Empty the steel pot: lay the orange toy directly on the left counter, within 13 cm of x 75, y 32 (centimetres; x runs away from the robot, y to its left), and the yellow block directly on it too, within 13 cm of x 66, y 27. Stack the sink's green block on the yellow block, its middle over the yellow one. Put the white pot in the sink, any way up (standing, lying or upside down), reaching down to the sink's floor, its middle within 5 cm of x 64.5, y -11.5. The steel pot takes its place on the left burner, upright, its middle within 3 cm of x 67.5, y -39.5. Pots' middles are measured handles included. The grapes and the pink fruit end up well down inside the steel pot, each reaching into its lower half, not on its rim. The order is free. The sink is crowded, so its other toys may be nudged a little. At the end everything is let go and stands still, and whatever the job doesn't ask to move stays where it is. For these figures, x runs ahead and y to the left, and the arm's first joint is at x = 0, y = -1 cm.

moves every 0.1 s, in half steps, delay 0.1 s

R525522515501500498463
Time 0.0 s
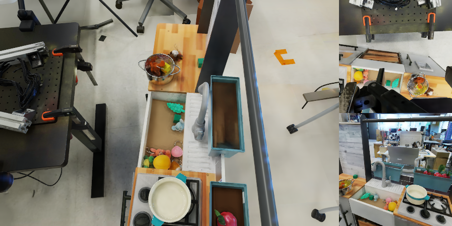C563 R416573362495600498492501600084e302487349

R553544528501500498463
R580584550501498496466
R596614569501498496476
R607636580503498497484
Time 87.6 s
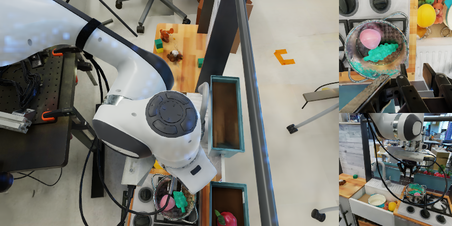C563 R502656283505600498511501599027e398538321

done
